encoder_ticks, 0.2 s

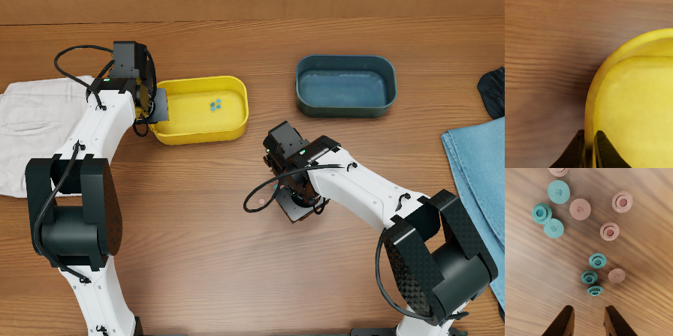R joints 34 109 68 -51 1 1, 274 -77 30, -1 -3 -100, 52 -85 2, 18. L joints -1 123 90 -36 -2 -6, 490 242 51, 38 3 -93, 8 -100 0, 4. Camera 31 29 905, 35 -1 -94, -3 -100 0
2432,3284,2826,1465,2057,2060,18,2032,3444,3070,1643,2021,1985,4

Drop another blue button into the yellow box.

2429,3288,2821,1473,2055,2055,17,2032,3444,3070,1643,2021,1985,1
